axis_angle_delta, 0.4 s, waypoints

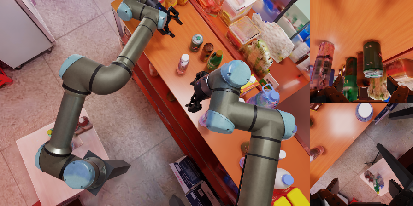R 503 93 1159, -9 26 -96, -95 -32 0, 88. L 840 335 937, 5 -85 -52, 100 6 -1, 79. Camera 220 71 2058, 20 13 -97, 55 -84 0

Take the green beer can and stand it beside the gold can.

done
